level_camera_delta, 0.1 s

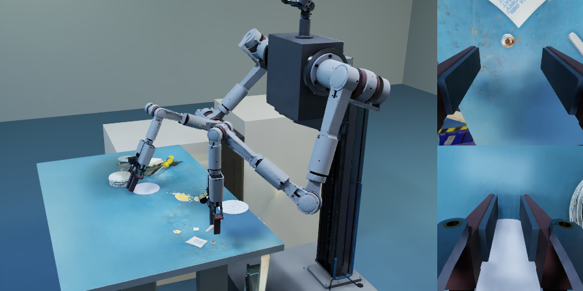R -352 860 1872, -38 90 -22, -50 0 87, 20. L -12 824 1483, 0 100 0, -21 0 98, 54. Camera 883, 0 34 94, 100 0 0

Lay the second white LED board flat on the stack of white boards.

R500506500500500500499 L500500500500500500501
